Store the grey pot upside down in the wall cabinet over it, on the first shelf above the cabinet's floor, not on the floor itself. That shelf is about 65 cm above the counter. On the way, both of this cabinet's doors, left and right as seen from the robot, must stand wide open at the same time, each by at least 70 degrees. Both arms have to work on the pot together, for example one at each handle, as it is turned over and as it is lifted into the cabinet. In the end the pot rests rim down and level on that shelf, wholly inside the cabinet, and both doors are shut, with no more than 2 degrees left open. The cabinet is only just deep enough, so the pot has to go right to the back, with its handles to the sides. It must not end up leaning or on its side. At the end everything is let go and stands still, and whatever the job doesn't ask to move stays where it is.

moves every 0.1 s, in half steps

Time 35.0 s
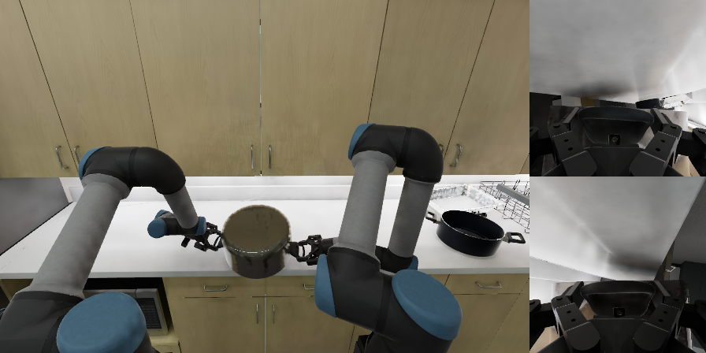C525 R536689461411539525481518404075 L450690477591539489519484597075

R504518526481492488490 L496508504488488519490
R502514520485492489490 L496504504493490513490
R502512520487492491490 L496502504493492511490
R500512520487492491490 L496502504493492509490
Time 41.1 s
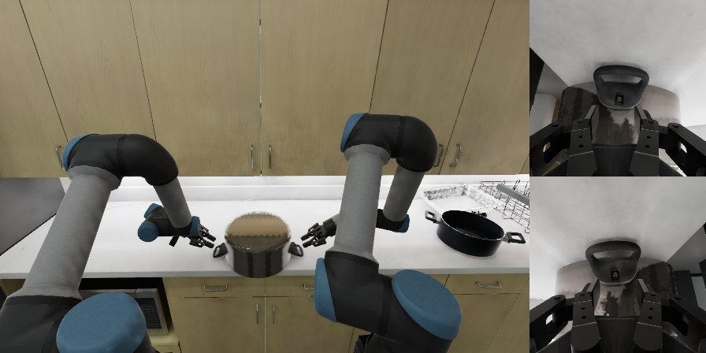C525 R544686474416554496502495400034 L442685473584555498498505600035

R508462497502500498480 L492462495502500500480
R510462499500500500495 L492462495502500500495
R508462499 L492464495
R508470499 L494472497
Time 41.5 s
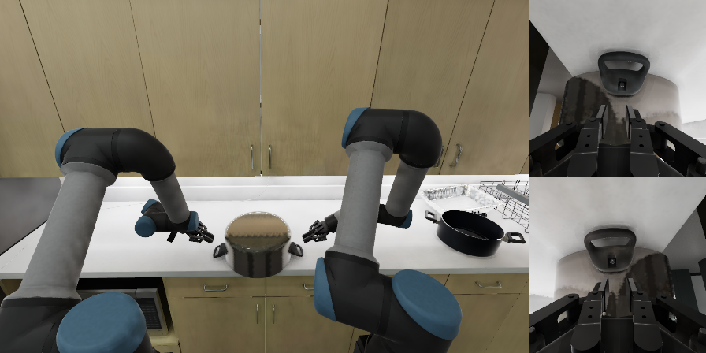C525 R545680473416554495502494400022 L441680472584555499498505600022

R506480501 L496484498
R504490502 L498494500
R502494502
R502494502 L498496500
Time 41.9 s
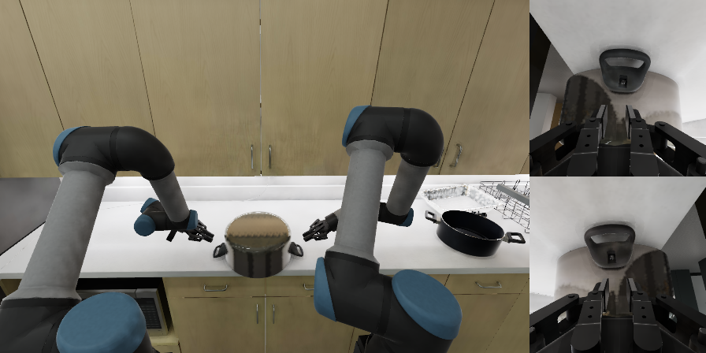C525 R545679473416554496502495400022 L440679471584555499498505600022

R502496502 L498496500
hold
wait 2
L502498502502502500500
L503492506508506503500
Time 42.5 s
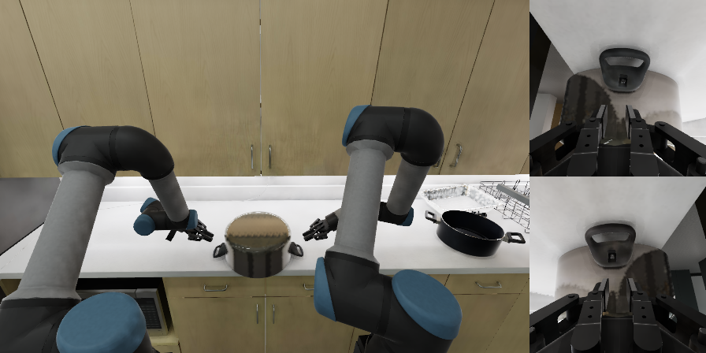C525 R546678473416554496502495400022 L440678472584555499499504600022

L509484511520510504500
L515474517532516507500
L522464524541522508500
L527456530549528510500
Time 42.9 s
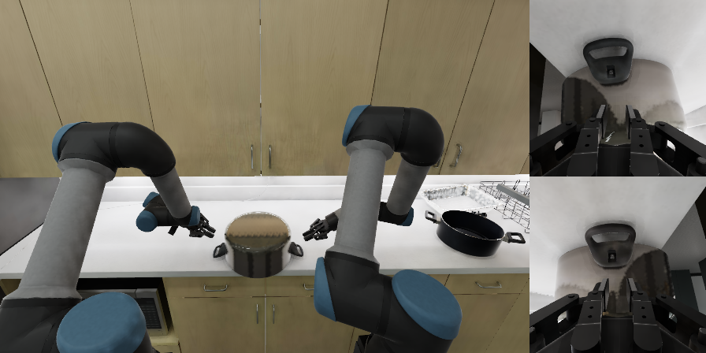C525 R546678473416554496502495400022 L443673475581558501510484598022

L531448533559534511500
L535440535565538514500
L539432538571540516500
L545424540575542519500
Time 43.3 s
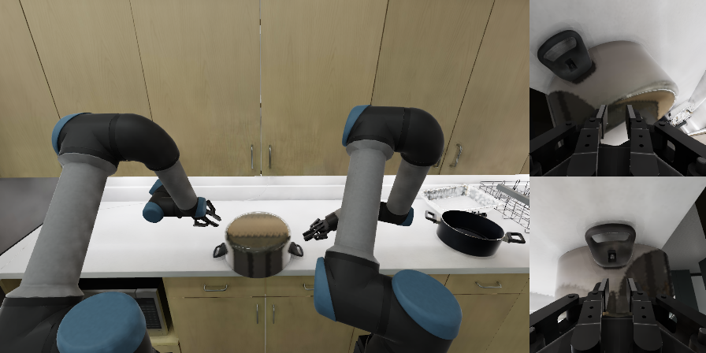C525 R546678473416554496502495400022 L448662481577564508534449579022

L547418540581546519500
L549410540582548521500
L551404539584548523500
L553398537584548523500
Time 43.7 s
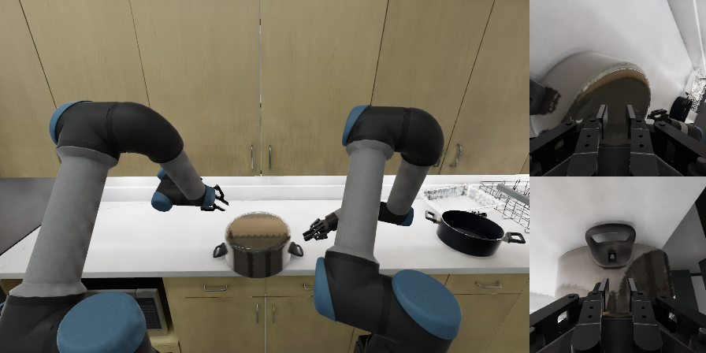C525 R546678473416554496502495400022 L457646489572566521560426530022

L555396533584548525500
L556392531582546525500
L554390527580544527500
L552388523578542527500
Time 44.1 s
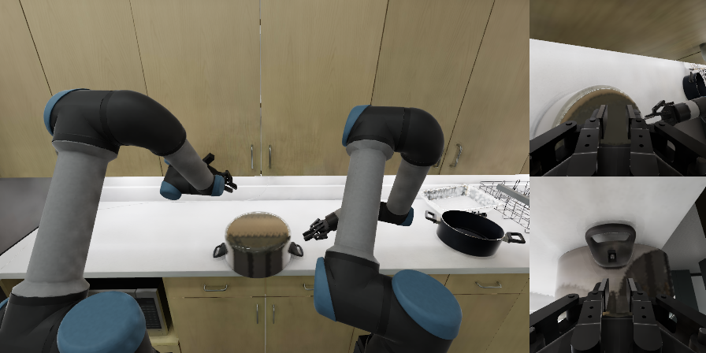C525 R546678473416554496502495400022 L466626494569564534572436473022

L551390516576538527500
L549394510572534524500
L544400506566530524500
L540408503558526523500
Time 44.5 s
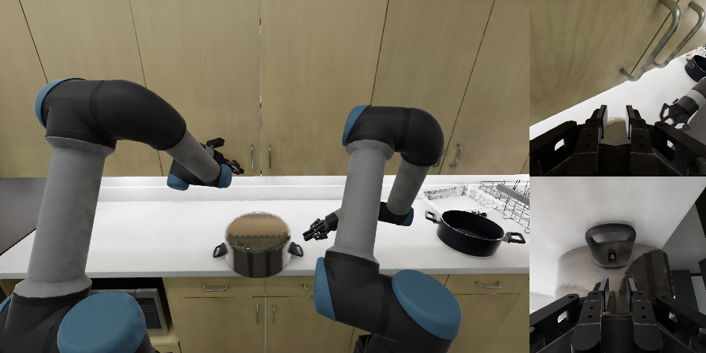C525 R546678473416554496502495400022 L474607497568556547570469436022

L536416501552522521500
L530428499545520518500
L524442498537516513500
L518458498525512510500
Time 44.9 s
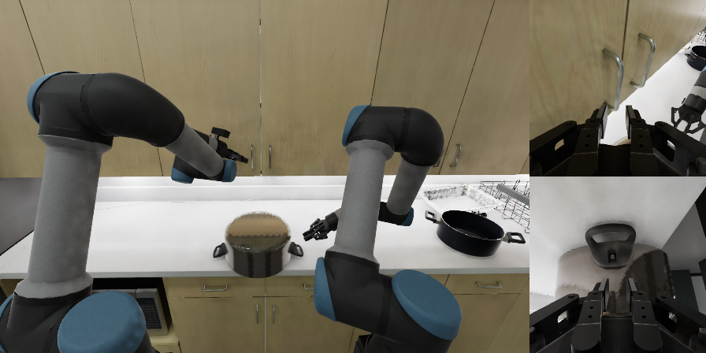C525 R546678473416554496502495400022 L478594497568550554564495424022

L514474497516506505500
L508488497506502503500
L506496499
L504500500
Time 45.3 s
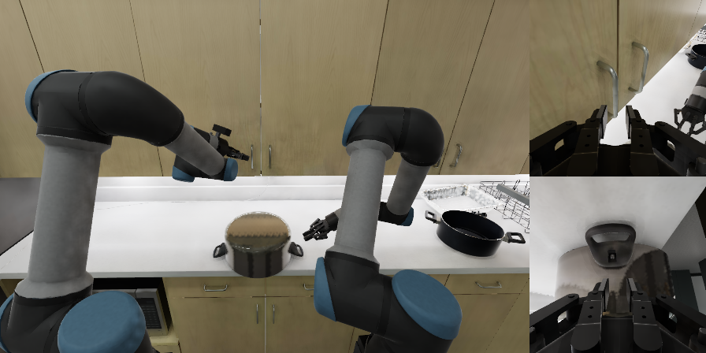C525 R546678473416554496502495400022 L479592496568549555563500423022

L504500500
L504500500
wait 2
R500498502504500498500
R497492508510496497500
R495484514522490496500
R490474523535482495500
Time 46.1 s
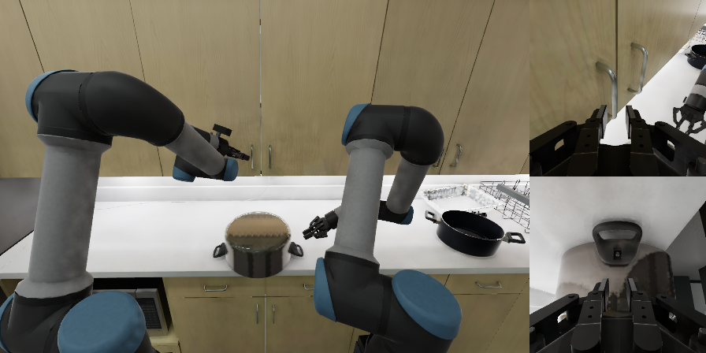C525 R546676475417556498505504400022 L479592496568549555563500422022

R487464531547478492500
R483452537557472489500
R478442540565468486500
R472434544572462484500
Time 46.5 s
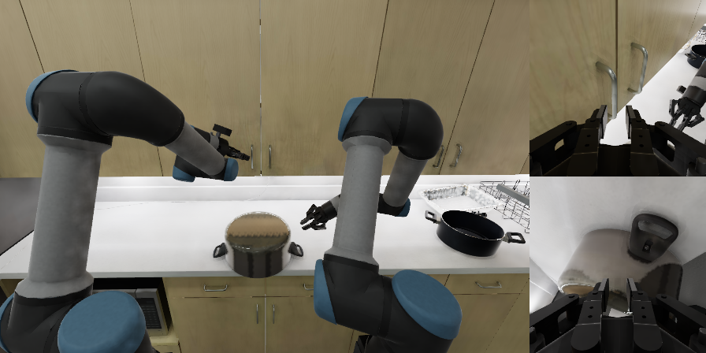C525 R543667482421562505524538411022 L480592496568549555563500422022

R468424547578458483500
R464414547584454481500
R460404545588452480500
R454398540588450476500
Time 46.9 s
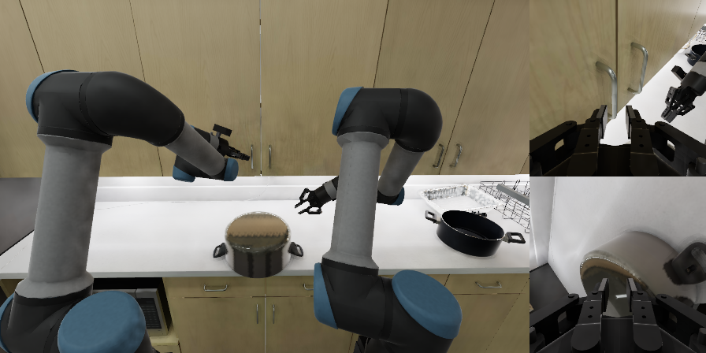C525 R537651492426565518552571453022 L480592496568549555563500422022

R451390536589450474500
R449386532589450472500
R448382526589450474500
R444382519587452471500
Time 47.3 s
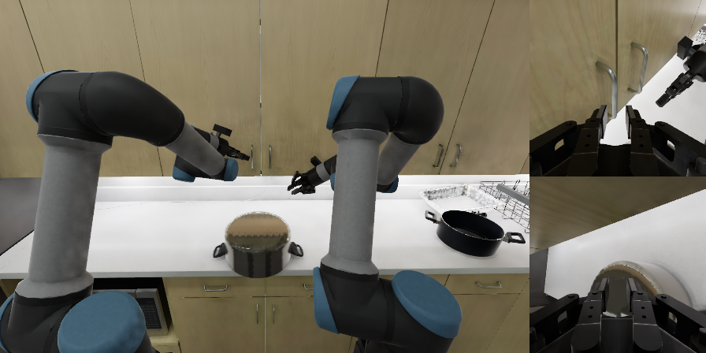C525 R529630498430564533570570514022 L480592496568549555563500422022

R443380511585454471500
R446384503579458471500
R448390497575460472500
R451400492567466474500
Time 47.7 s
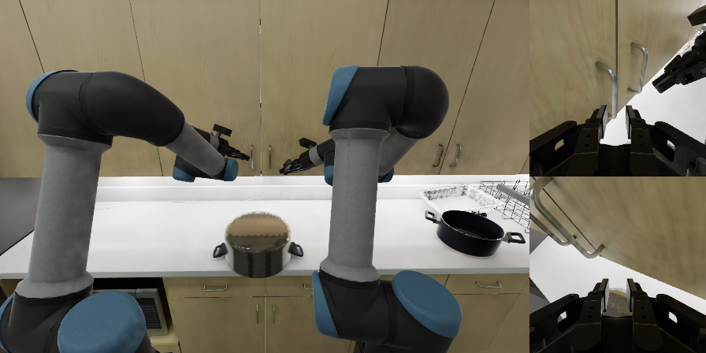C525 R520608499431557545570537561022 L480592496568549555563500422022

R455410490560470475500
R461424487552476478500
R467438487542480484500
R475456488529484488500
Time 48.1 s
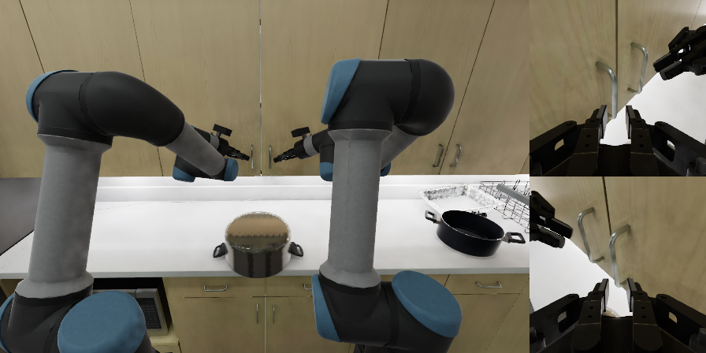C525 R514594498431550552563506578022 L480592496568549555563500422022

R483474492517490493500
R490490495508496497500
R494498497
R496502496
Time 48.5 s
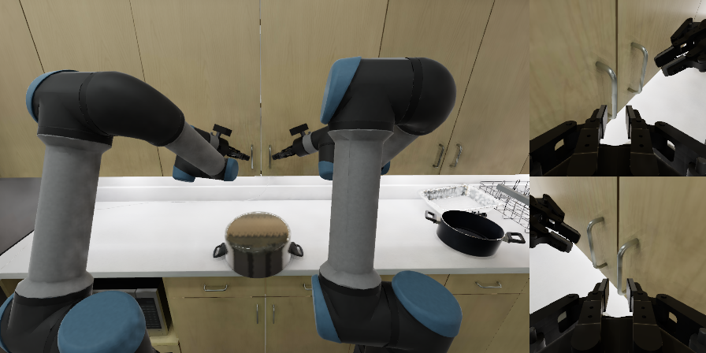C525 R513592497431549553561500579022 L480592496568549555563500422022

R496504496
R496504498
R496502498
hold
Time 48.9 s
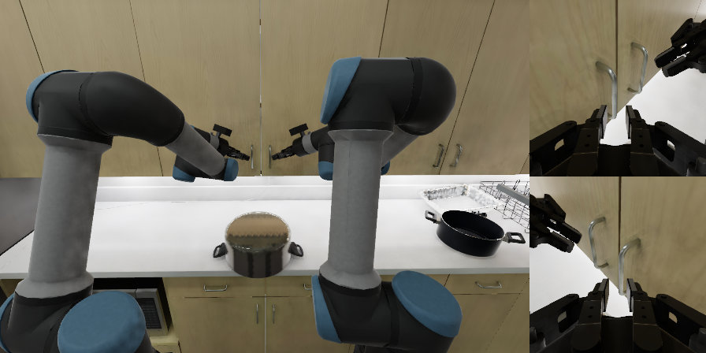C525 R512592497430549553560500580022 L480592496568549555563500422022

hold
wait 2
R491508507 L509506507
R485514515 L517510514
R478518520 L523514518
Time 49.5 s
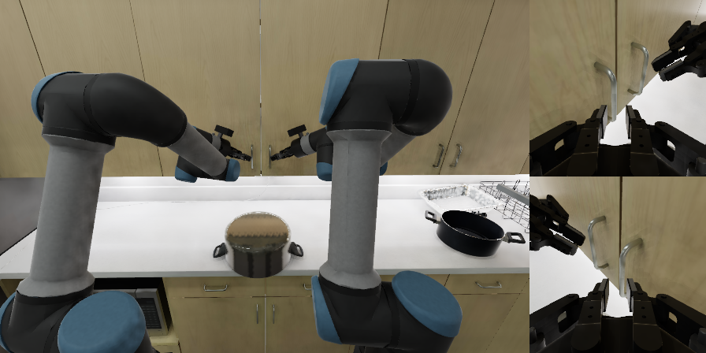C525 R510593498430549553560500580022 L481593498568549555563500422022

R478518520 L523514518
R478518520 L523516518
R480518520 L522516520
R482514519 L519514518
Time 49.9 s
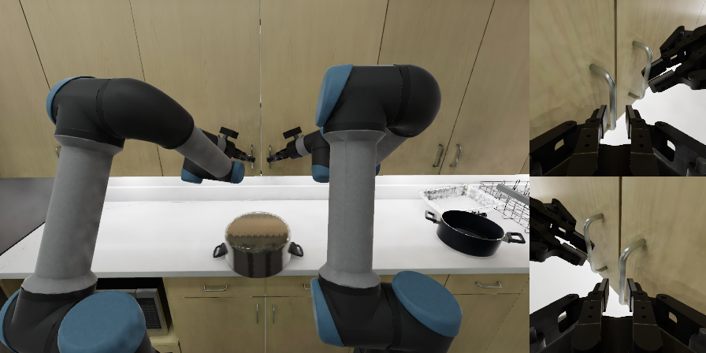C525 R506596501430549553560500580022 L486596501568549555563500422022

R489510507500498500500 L513508511
R496504498 L506506503
R504502482500496500500 L501502488500504500500
R504500474500494500500 L498502476500506500500
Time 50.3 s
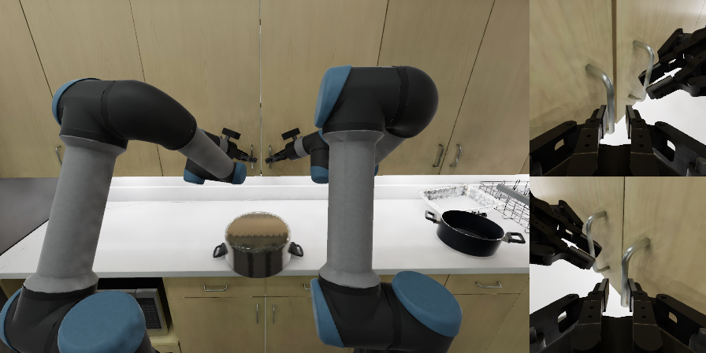C525 R505597500429548551559500581022 L487597501569548554562500422022

R507500468500492500500 L497502466500508500500
R505498468500492500500 L495500465500508500500
R507498468500492500500 L495496465502508500500
R507498466500492500500 L493496465502508500500
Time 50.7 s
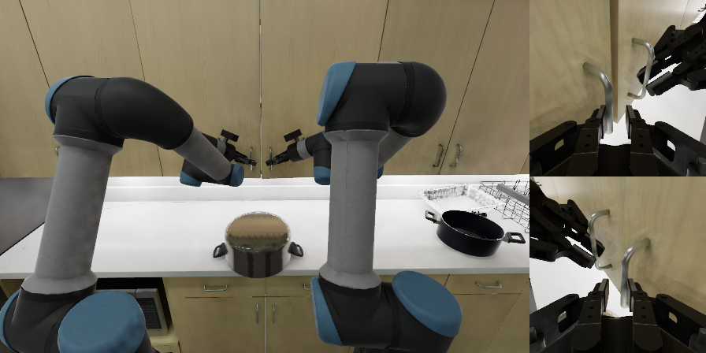C525 R506597494427548548554500584022 L487597495571548550558500418022

R507498466500492500500 L493496463502506500500
R507498466500494500500 L493496463500506500500
R506498478 L494494475
R508498481500496498500 L494494477500506500500
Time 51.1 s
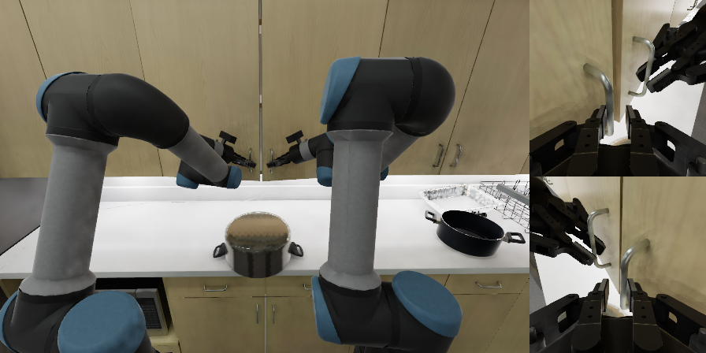C525 R507597489425549545551500586022 L487597490573548548555500416022

R510498477498494498500 L490494475500506500500
R513498469498492498500 L487496465500508500500
R513498467500492500500 L487496465500506500500
R513498469500492500500 L487496465502508500500
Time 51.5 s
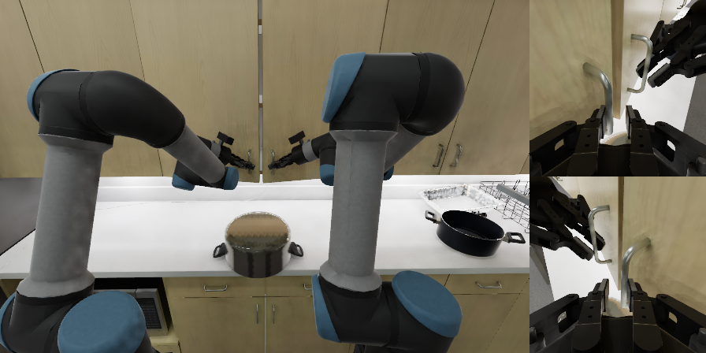C525 R508597484423549541547500588022 L485597485575548544551499414022

R511498467500492500500 L487494465502508500500
R511498469498492498500 L487496465502508500500
R513498467500492498500 L487496465500506500500
R510498479 L490496477
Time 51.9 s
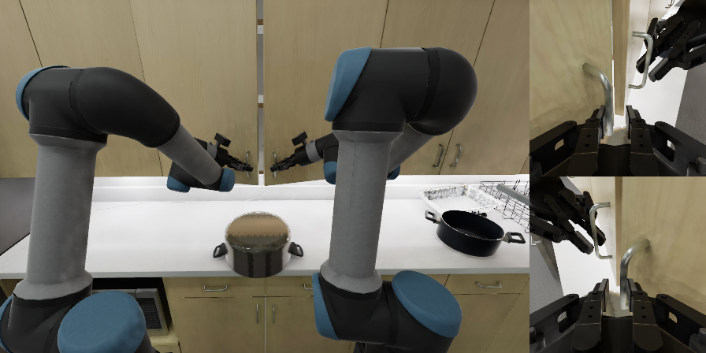C525 R510597478422550536542500591022 L484597479578548541547500412022

R510498479500496500500 L488496477500504500500
R512498479500494500500 L488496475500506500500
R515498469500492500500 L485496467500508500500
R517498469500492500500 L485494467500508500500
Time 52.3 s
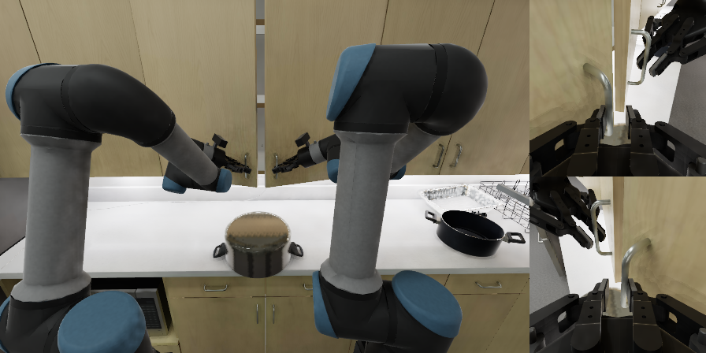C525 R512597474420550533538500592022 L483597475579548538543499410022

R515498469498492498500 L483496466500508500500
R517498469500492498500 L483496466500508500500
R515500469500492498500 L483496466502508500500
R517500469500492500500 L483496464502506500500
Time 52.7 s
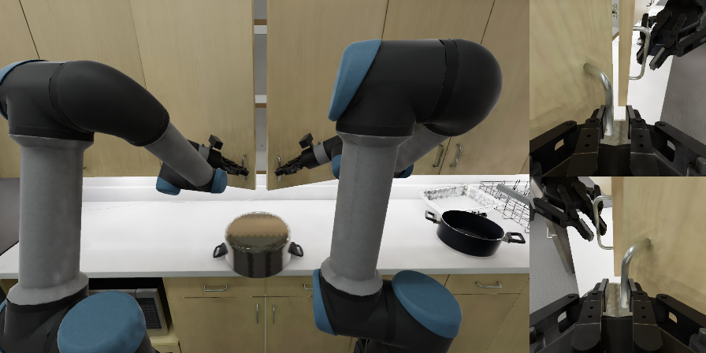C525 R514597468419551529533500594022 L480597469581548534538500408022

R510498481 L488496477
R512498481500496500500 L488496477500504500500
R514498479500496500500 L486496475500506500500
R519500471500492498500 L481496466500508500500
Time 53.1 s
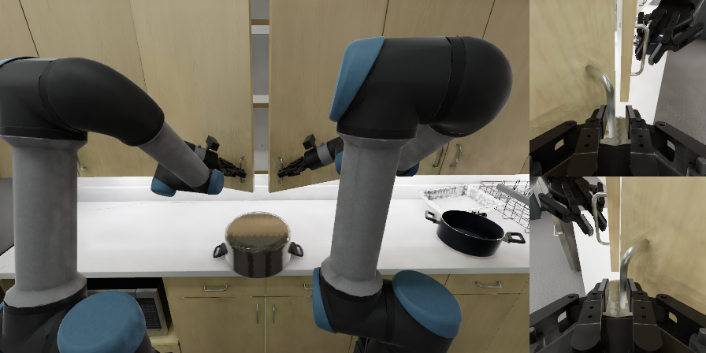C525 R516597464418552526530500595022 L479597465582548531535500406022

R519498471500492498500 L479498468500508500500
R519500470500492498500 L479498468500508500500
R521498472500492500500 L481498468500508500500
R521500472500492500500 L481496466500506500500
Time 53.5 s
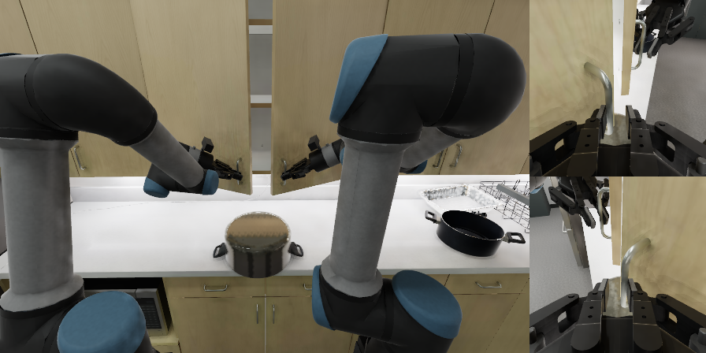C525 R519597459417552521524500597022 L476597459584548526530499405022

R519498471500492498500 L481496468502506500500
R512498481 L486496477
R514498483500494498500 L486498479500506500500
R518498481500494500500 L482498476500506500500
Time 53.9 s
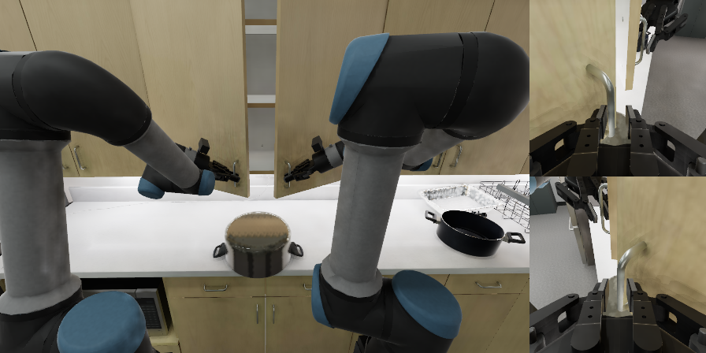C525 R521597455417553517520500598022 L473597455585548523527500404022

R524498474500492500500 L479496470500508500500
R522498474500492498500 L479496468502506500500
R522498476500492498500 L479496468500508500500
R522496476500492498500 L477498468500508500500
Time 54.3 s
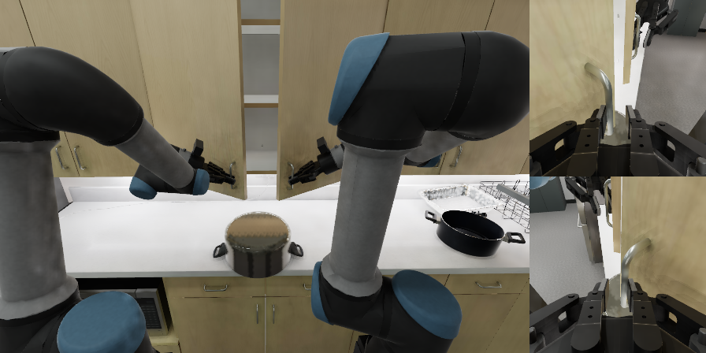C525 R525597450416553513515500599022 L470597450586548519522500402022

R524496476500492498500 L477498470500508500500
R524496474500492498500 L479498470500506500500
R517498485 L486498479
R517498485500496500500 L484498479500504500500
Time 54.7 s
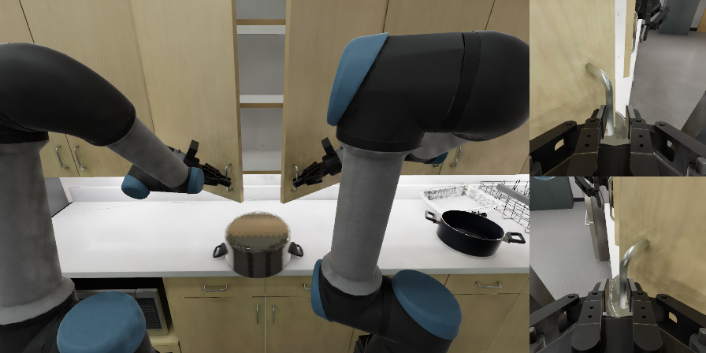C525 R528597446416554509511501599022 L467597446586548516518499402022

R519498484500494498500 L480498476502506500500
R526496476500492498500 L474496472502508500500
R526496478502492498500 L474496472500508500500
R526496478502492498500 L474498472500508500500
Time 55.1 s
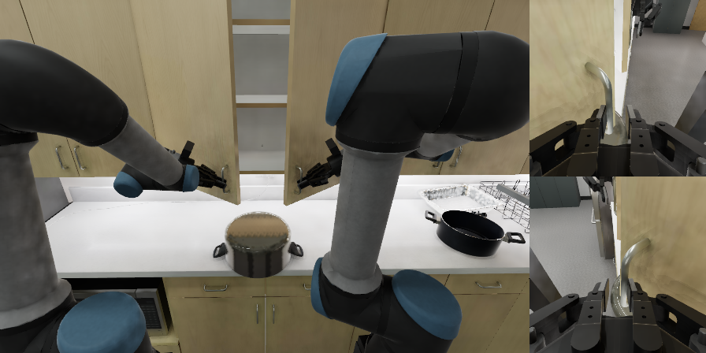C525 R532597442416554505506500600022 L464597442587548512513500401022

R526498478502492498500 L475498470500508500500
R526498476500492498500 L476498472502506500500
R526498478500492498500 L476498472500506500500
R517496485 L484498481
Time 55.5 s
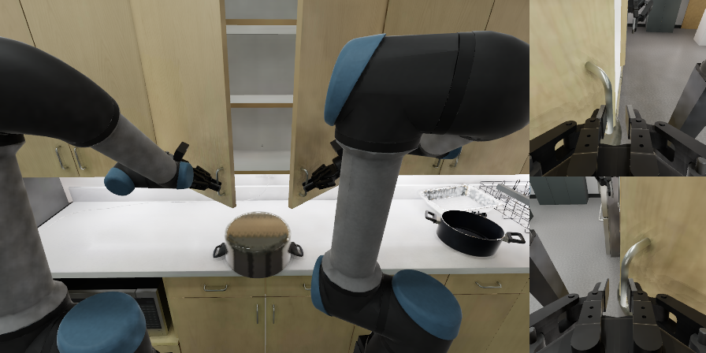C525 R536597437416555501501500600022 L460597437588548508509500400022

R519496488500496498500 L482498480500506500500
R521496486500494500500 L480496480502506500500
R528498480500492498500 L472496475502508500500
R528498480500492498500 L472496475502506498500
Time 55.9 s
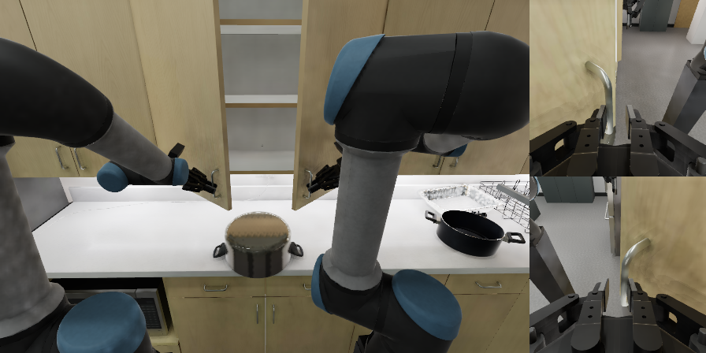C525 R539597434417555497497500600022 L456597434588548504505499400022

R530498479500492498500 L472496475500506498500
R530498481500492500500 L474494476502506500500
R528498480502492500500 L474494476502508500500
R528498480500492498500 L474496476502508500500
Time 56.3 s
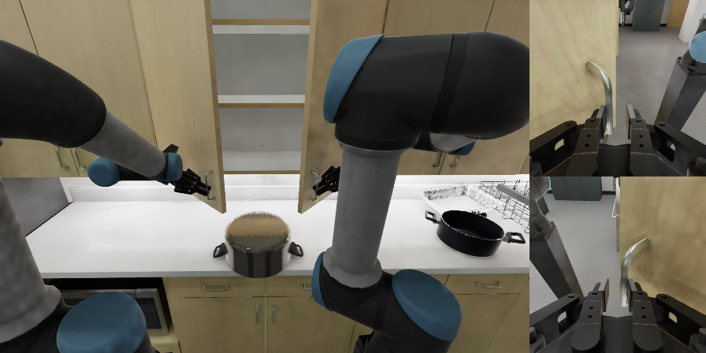C525 R544597430417556493492500600022 L452597429588547500500500400022

R519498488 L481496484
R521498488500496498500 L481496486500504500500
R523500488500494500500 L477494484502506500500
R532498483500492500500 L470494479502508500500
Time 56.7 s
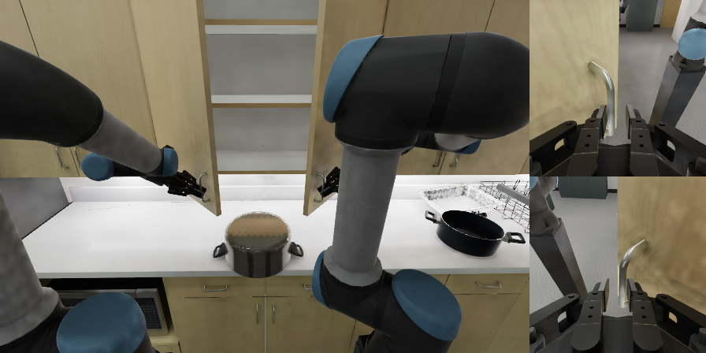C525 R548597428418556490488500599022 L448597427588547496496499400022

R530498482500492498500 L470494479502508500500
R532498483500492498500 L470496479502506500500
R532500483500492498500 L470496479502506500500
R532498483500492500500 L470496479502508500500
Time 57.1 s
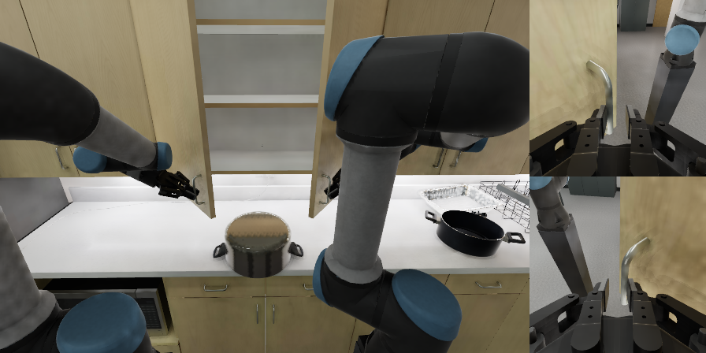C525 R553597424419557485482500598022 L443597423588547492492500400022

R530498482500492500500 L472496479502508500500
R521498490 L481498486
R521500490500494498500 L479498486500504500500
R525500490500494498500 L475498486500506500500
